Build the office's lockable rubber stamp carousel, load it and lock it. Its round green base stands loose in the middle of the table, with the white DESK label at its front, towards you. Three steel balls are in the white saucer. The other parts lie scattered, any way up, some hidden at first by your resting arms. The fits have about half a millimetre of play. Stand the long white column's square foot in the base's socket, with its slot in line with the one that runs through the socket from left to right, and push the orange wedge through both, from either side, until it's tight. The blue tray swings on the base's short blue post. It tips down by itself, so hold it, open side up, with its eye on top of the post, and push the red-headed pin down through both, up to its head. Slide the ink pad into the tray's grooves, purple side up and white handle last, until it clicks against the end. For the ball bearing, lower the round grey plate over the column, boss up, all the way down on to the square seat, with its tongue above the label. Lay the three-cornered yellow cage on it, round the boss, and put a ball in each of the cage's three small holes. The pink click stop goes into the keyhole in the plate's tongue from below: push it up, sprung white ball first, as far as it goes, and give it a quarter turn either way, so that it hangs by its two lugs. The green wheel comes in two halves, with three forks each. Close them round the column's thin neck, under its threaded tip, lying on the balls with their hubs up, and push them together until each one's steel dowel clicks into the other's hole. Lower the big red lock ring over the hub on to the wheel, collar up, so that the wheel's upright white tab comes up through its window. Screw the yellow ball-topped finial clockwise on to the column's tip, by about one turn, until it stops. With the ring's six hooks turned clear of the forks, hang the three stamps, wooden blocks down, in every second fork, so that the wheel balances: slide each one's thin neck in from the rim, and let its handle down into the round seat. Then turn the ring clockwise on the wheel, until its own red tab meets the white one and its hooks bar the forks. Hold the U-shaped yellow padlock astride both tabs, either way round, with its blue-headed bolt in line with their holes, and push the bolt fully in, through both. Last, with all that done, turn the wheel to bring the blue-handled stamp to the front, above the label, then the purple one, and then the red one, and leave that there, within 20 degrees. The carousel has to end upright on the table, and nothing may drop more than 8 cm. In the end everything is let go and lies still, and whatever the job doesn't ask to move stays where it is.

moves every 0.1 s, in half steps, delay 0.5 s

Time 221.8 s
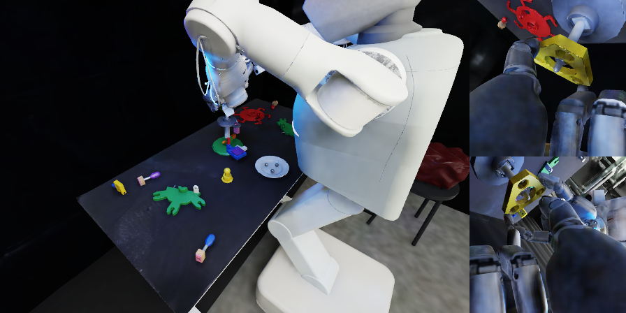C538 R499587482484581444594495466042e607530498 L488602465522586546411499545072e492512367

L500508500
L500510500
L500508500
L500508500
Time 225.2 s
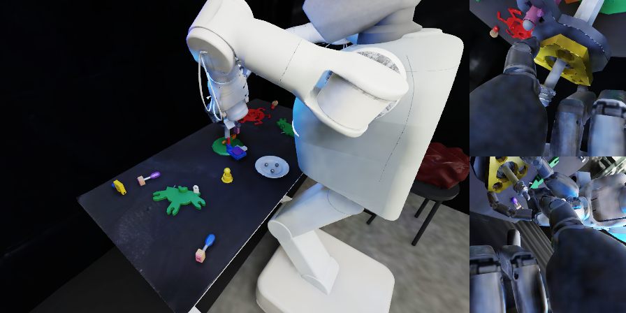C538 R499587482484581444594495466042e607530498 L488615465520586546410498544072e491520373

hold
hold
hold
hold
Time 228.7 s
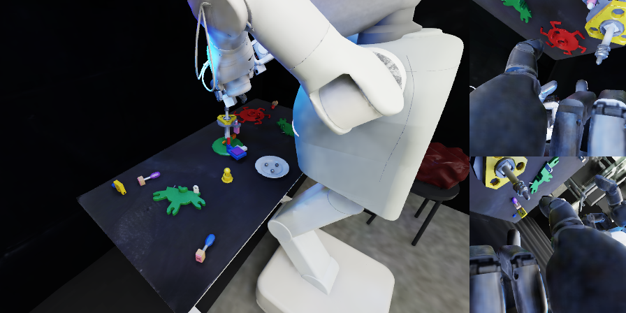C538 R499587482484581444594495466042e607530498 L500586451528589536428495569060e497499351

L526450482499516504500e503508462
L505488496e491516486
hold
hold
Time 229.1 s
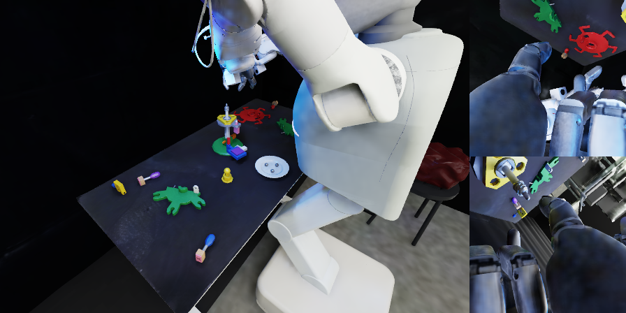C538 R499587482484581444594495466042e607530498 L510568444532591527446494584043e501494336

hold
L499508502502502501500e496502505
L490530507499504504500e490504520
L481560513497508508500e480508540
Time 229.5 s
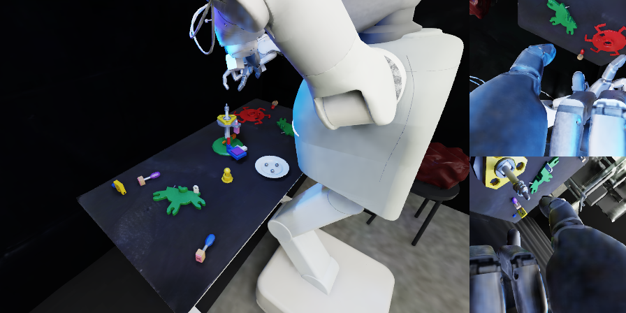C538 R499587482484581444594495466042e607530498 L514559441533591524455493589036e503495329

L477588515495514511500e475516558
L481616513492520514500e468526574
L491638508492528514500e466538584
L508652499491536513500e467550590
L526662485490542510500e470562592
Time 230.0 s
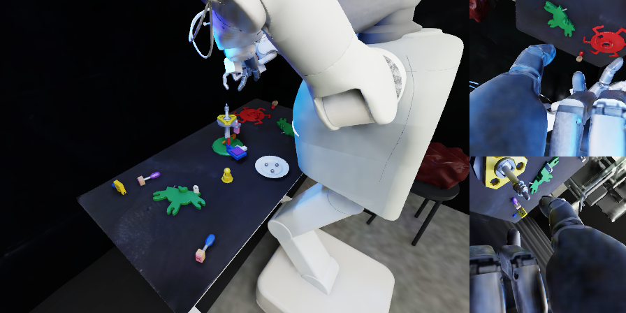C538 R499587482484581444594495466042e607530498 L513564442531592523457492590036e501496333

L545664473492548507500e475574588
L561658461493550502500e481582583
L573644452493550500500e490582575
L576622447495548496500e497580562
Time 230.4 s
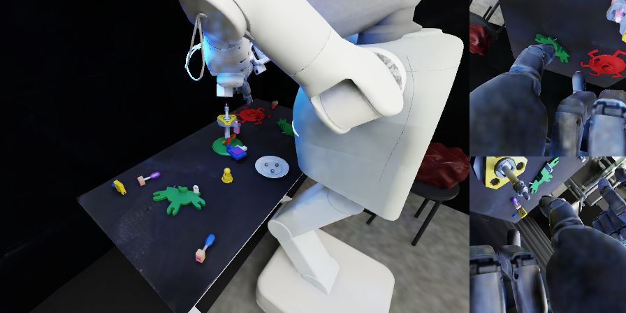C538 R499587482484581444594495466042e607530498 L509590444524596513475493596036e495502348

L571598448496542495500e500570547
L556570457498532493500e502554534
L535540473499518494500e503532520
L513514489498506499500e501512508
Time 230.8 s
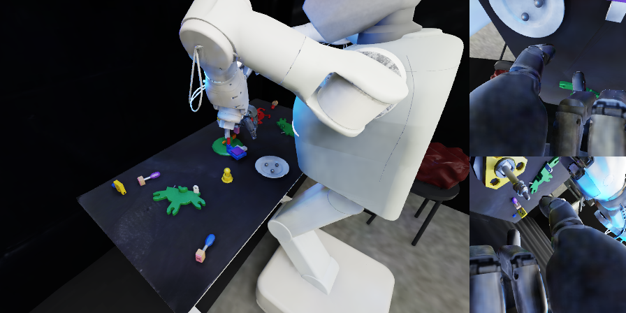C538 R499587482484581444594495466042e607530498 L519624438522598500510498599036e490518366

hold
hold
hold
hold
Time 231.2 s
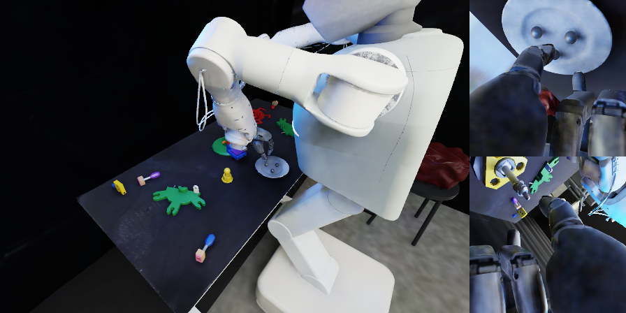C538 R499587482484581444594495466042e607530498 L532642429524597492536499593036e490530375

L499502502
L499506502
L499508502
L499508502
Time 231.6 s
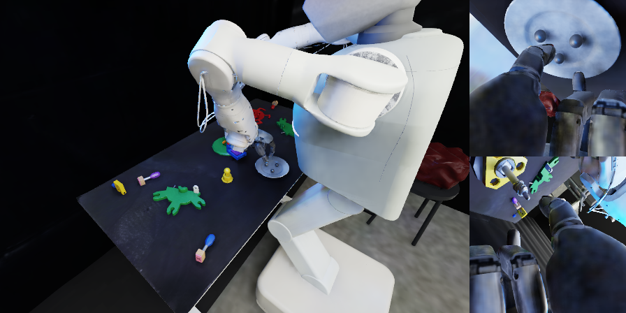C538 R499587482484581444594495466042e607530498 L533643428524597491538500593036e490532376

L497506500501500498500
L497506500
L497508500
L499508502
L499508502
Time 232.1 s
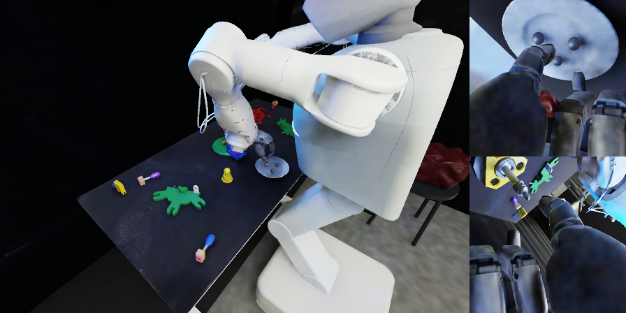C538 R499587482484581444594495466042e607530498 L533644428524597491538500593036e490533376

L498508499500502497500
L498508499
L499506502
L500504503
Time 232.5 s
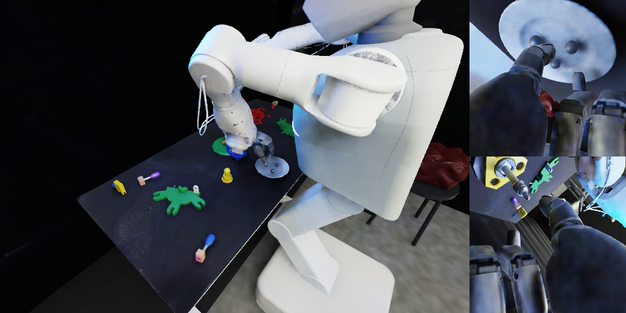C538 R499587482484581444594495466042e607530498 L532646428525597491538499593036e490534376

L502506501
L500508500
L500508500
L501508498
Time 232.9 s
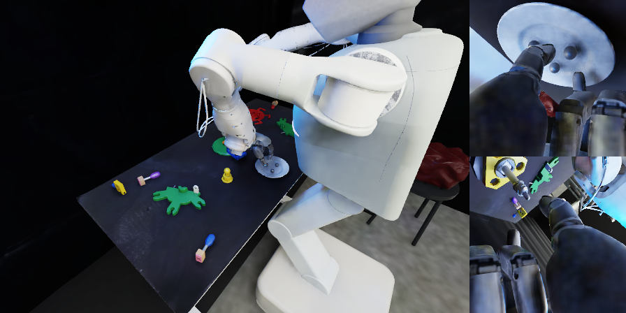C538 R499587482484581444594495466042e607530498 L532647428525596490539499592036e490536377

L500506500
L500504500
L503506500
L503508500
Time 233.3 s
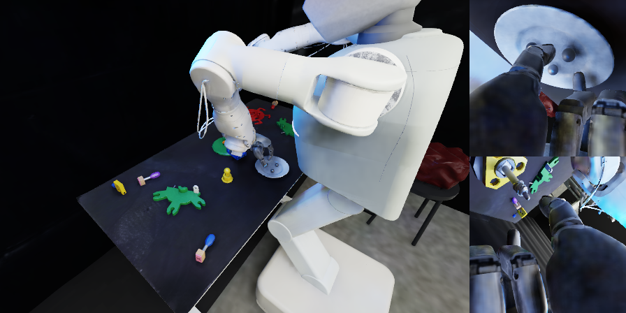C538 R499587482484581444594495466042e607530498 L532648428526596490538499592036e490537377

L500506500
L500506500
L500506500
L500504500500500500494
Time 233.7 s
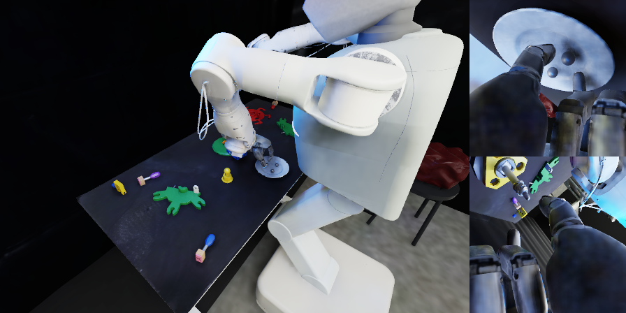C538 R499587482484581444594495466042e607530498 L532650428526596490538499592036e490538377

L500502500500500500494
L500502500500500500490
L500502500500500500493
L500504500
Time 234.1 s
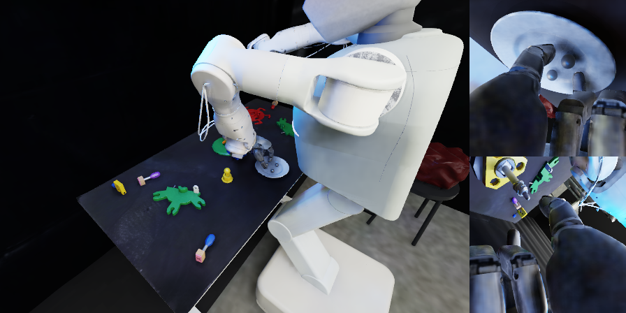C538 R499587482484581444594495466042e607530498 L533651428526596490538499592036e490539378

L500506500
L500504500500500500478
L500500500500500500478
L500500500500500500490
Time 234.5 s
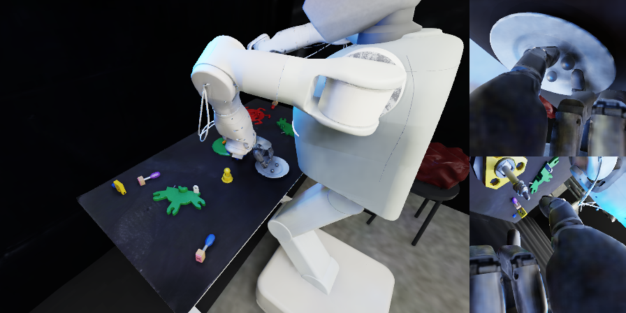C538 R499587482484581444594495466042e607530498 L533651428526596490538499592024e490539378

L500500500500500500490
L500500500500500500490
hold
hold
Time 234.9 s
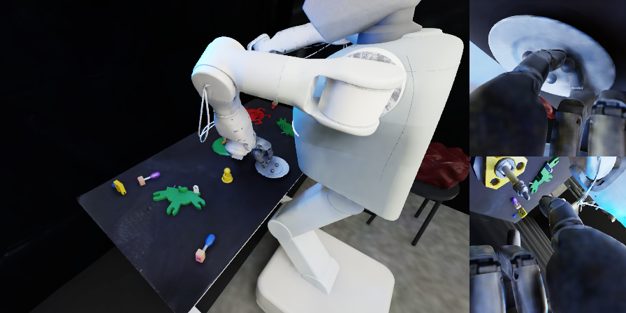C538 R499587482484581444594495466042e607530498 L533652428526596490538499592013e490539378

hold
hold
L500470500
L500440500
L498460503
L499490502
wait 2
L498496503501496498490e496502492
L492486511502484491490e487506473
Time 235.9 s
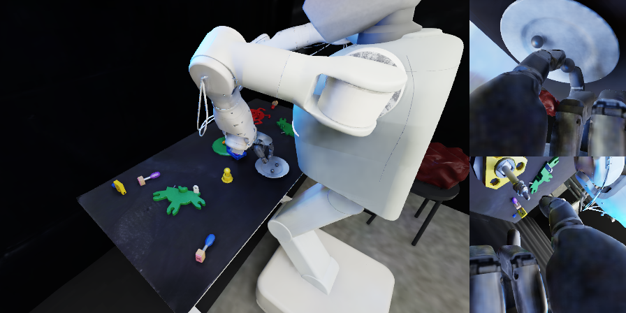C538 R499587482484581444594495466042e607530498 L533645428526596490539499592013e490534376

L482472521505468484490e479512450
L469458529508456476490e474518427
L451446533508448472490e474522407
L432438529509442467490e479524393
L413432521510440465490e486524383
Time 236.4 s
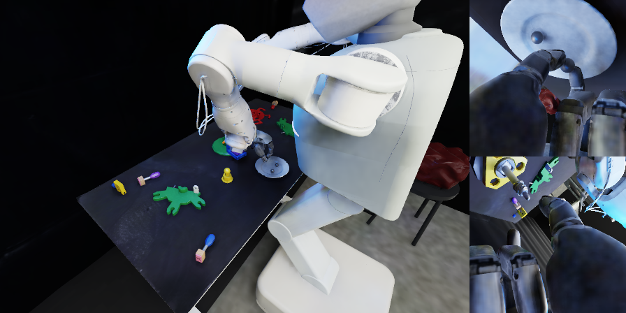C538 R499587482484581444594495466042e607530498 L532644429527596492536498593013e489534374

L398428507512440467490e497522382
L390430494512442469490e508518384
L391436482513448475490e517514396
L405446475513458479490e519510413
